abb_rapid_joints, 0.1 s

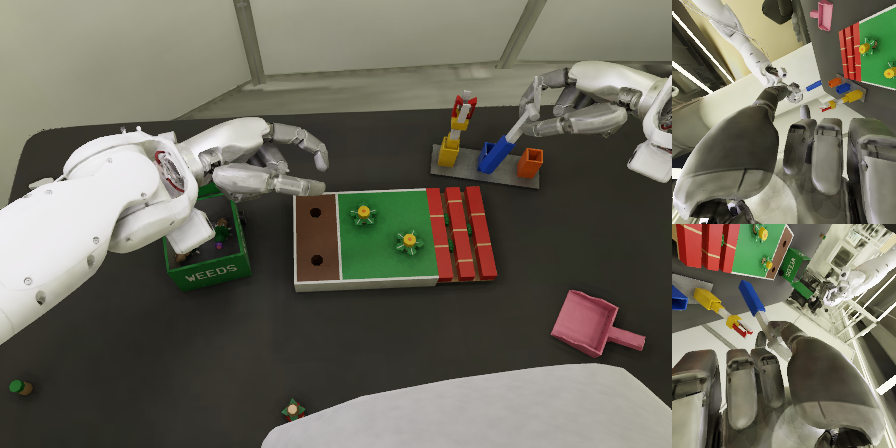R joints 94 -49 -13 66 -47 19 6, 590 -199 223, -3 75 -66, -96 17 24, 9, tips -44 -82 193, -42 -96 192, -28 -73 100, -8 -77 94, 10 -85 84. L joints 94 -54 -13 88 -30 15 6, 493 80 256, -27 -89 -36, 92 -12 -38, 32, tips -51 72 195, -49 113 193, -28 77 99, -7 79 94, 11 86 83. Camera 174 71 766, 45 -2 -89, -4 -100 0
T_ROB_R: MoveAbsJ [94.5,-49.0,-13.4,66.2,-47.2,18.9,6.5], vmax, fine, tool0;
T_ROB_R: g_MoveTo 8.8;
T_ROB_R: Set_thumb [-44.5,-82.2,192.5];
T_ROB_R: Set_index [-42.0,-96.3,192.2];
T_ROB_R: Set_middle [-28.3,-73.3,99.7];
T_ROB_R: Set_ring [-8.3,-77.2,94.0];
T_ROB_R: Set_little [10.2,-84.5,83.9];
T_ROB_L: MoveAbsJ [93.5,-53.6,-13.4,87.9,-30.4,15.4,6.1], vmax, fine, tool0;
T_ROB_L: g_MoveTo 32.1;
T_ROB_L: Set_thumb [-50.6,72.0,194.9];
T_ROB_L: Set_index [-48.6,112.6,192.9];
T_ROB_L: Set_middle [-28.2,76.7,99.2];
T_ROB_L: Set_ring [-7.5,79.2,93.9];
T_ROB_L: Set_little [11.1,85.5,83.4];

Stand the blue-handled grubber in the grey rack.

T_ROB_R: MoveAbsJ [94.3,-47.0,-14.6,64.3,-49.0,16.4,5.3], vmax, fine, tool0;
T_ROB_R: g_MoveTo 0.0;
T_ROB_R: Set_little [10.2,-84.6,83.9];
T_ROB_L: g_MoveTo 35.6;
T_ROB_L: Set_index [-48.4,111.9,192.7];
